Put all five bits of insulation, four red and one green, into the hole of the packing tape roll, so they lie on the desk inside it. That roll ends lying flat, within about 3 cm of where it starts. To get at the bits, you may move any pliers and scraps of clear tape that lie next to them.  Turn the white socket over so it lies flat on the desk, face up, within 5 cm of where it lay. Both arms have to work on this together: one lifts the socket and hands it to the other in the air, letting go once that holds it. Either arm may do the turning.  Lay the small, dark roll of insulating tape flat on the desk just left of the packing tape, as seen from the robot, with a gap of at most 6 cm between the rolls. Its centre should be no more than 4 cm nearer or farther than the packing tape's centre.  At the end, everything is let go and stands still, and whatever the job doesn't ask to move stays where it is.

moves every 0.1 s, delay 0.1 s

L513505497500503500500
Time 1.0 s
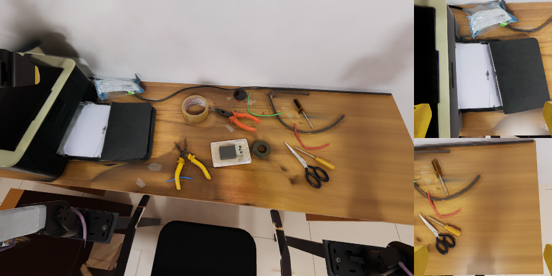C564 R613561289505587548599502486094 L393562316506588547599500488094

L525510495500506500500
L546519489500510500500
L559521485502512500500
L569523483503514499500
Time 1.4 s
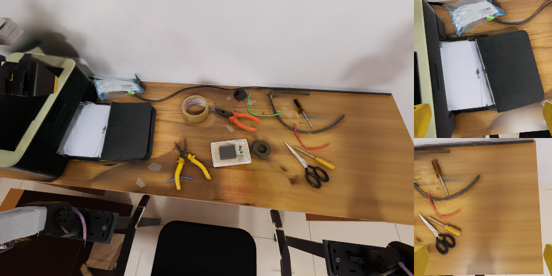C564 R613561289505587548599502486094 L403568313510589544597500478094

L572524484504513499500
L573526487504512499482
L574527489504511498482
L575527491504511498490
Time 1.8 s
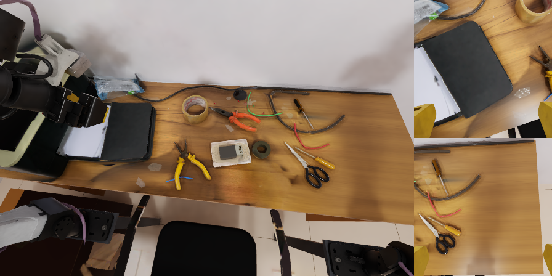C564 R613561289505587548599502486094 L429578305521590539589500454082

L577528493504511498500
L579531493503512498500
L580531492503512497500
L581530492504513497500
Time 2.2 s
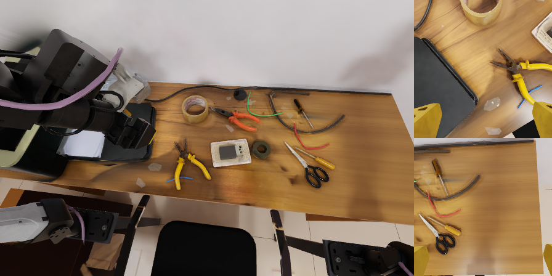C564 R613561289505587548599502486094 L455589299528590535578500438077

L582529491504514496500
L584529490504515496500
L586524491504516495500
L589520494504515494500
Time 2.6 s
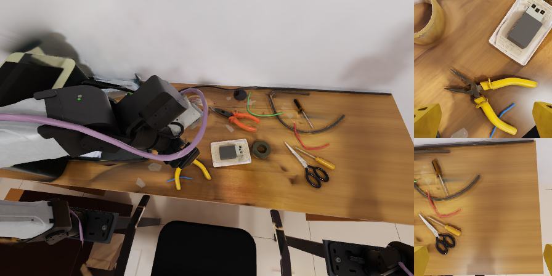C564 R613561289505587548599502486094 L480603293532590528565501424077

L589520496504516494500
L582523502503514495500
L574525506502512496500
L562523511501508497500
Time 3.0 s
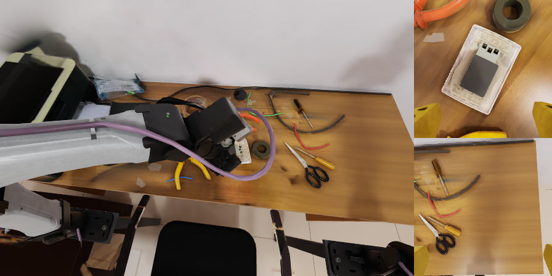C564 R613561289505587548599502486094 L506613291539589525553500415077

L553520512501506498500
L539515510501505498500
L529511507501504499500
L519509505
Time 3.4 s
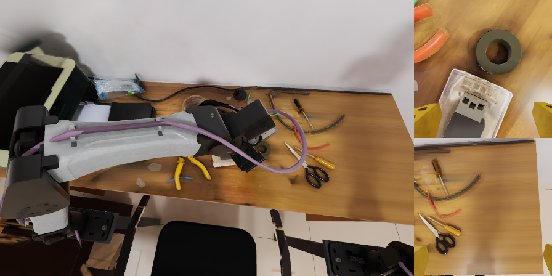C564 R613561289505587548599502486094 L522621296542588524549500413077

L516507505
L509506502
L504505500
L501505498
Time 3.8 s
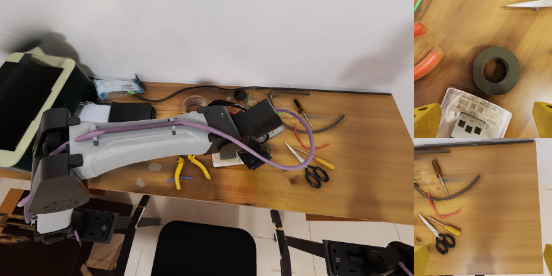C564 R613561289505587548599502486094 L527622298543587524548500413077

L501504499
L501504499
L501504499
L500504499
L500503499
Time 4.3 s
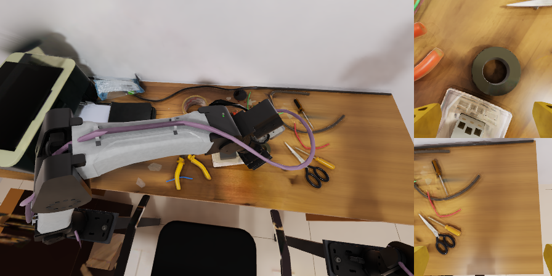C564 R613561289505587548599502486094 L527622298543587524548501412077

hold
hold
hold
hold
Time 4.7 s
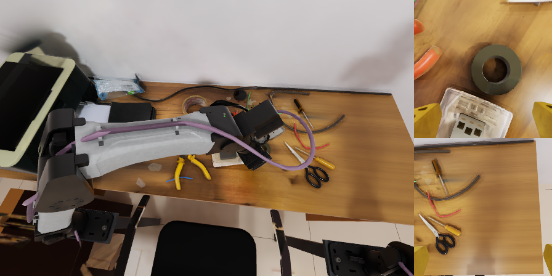C564 R613561289505587548599502486094 L527623297542588523547501412077

L509505501
L518510501500501499500
L521515502
L518518500
L513516499
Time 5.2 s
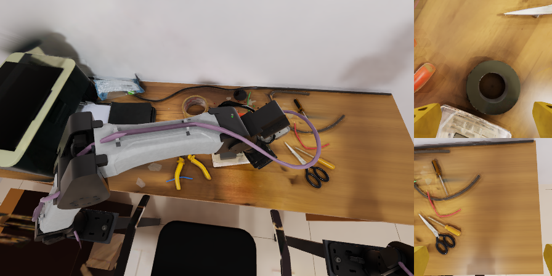C564 R613561289505587548599502486094 L532626299543587523547501412077

L512512500
L509508501
L507507501
L505507500
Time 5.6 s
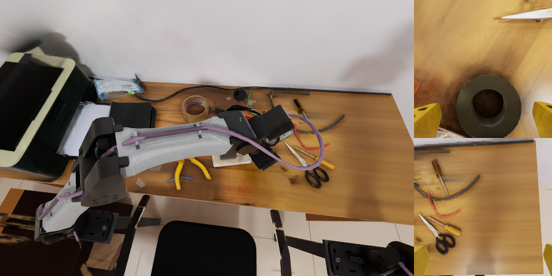C564 R613561289505587548599502486094 L536630299543587523547501411077

L504507500
L504506500
L503506500
L503506500
